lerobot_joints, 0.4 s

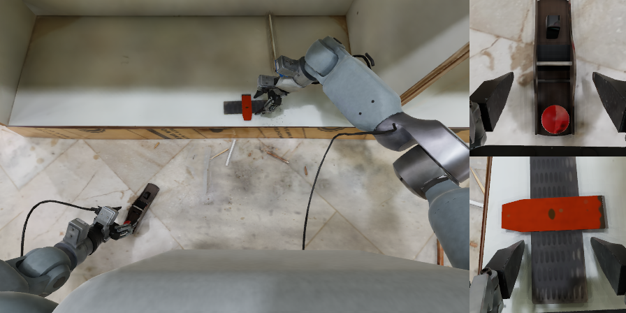R joints -21 72 -21 49 -9 -6 -65, 530 -40 121, -2 53 -85, 100 3 0, 64. L joints 96 -13 16 -94 -52 -16 -7, 160 390 68, 47 -24 -85, -46 -89 1, 73. Camera 114 36 927, 27 0 -96, 0 -100 0
{"right_j1.pos": -20.8, "right_j2.pos": 71.7, "right_j3.pos": -21.3, "right_j4.pos": 49.0, "right_j5.pos": -8.7, "right_j6.pos": -6.1, "right_j7.pos": -65.1, "right_grip.pos": 63, "left_j1.pos": 95.8, "left_j2.pos": -12.7, "left_j3.pos": 16.4, "left_j4.pos": -94.5, "left_j5.pos": -52.4, "left_j6.pos": -15.6, "left_j7.pos": -7.4, "left_grip.pos": 72}

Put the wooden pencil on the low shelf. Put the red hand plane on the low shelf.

{"right_j1.pos": -20.9, "right_j2.pos": 70.6, "right_j3.pos": -21.0, "right_j4.pos": 50.9, "right_j5.pos": -8.5, "right_j6.pos": -6.8, "right_j7.pos": -65.8, "right_grip.pos": 66, "left_j1.pos": 95.8, "left_j2.pos": -12.7, "left_j3.pos": 16.4, "left_j4.pos": -94.5, "left_j5.pos": -52.4, "left_j6.pos": -15.6, "left_j7.pos": -7.4, "left_grip.pos": 73}
